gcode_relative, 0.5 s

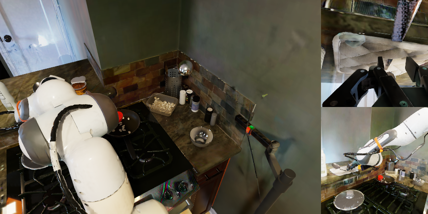R 779 103 213, 69 15 -71, -21 98 0, 40. Camera -199 5 893, 66 -36 -66, -49 -87 -1

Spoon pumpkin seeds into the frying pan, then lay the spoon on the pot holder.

G91 G1 X-57.5 Y-12.4 Z67.5 A0.0 B-0.1 C0.1 S87.8
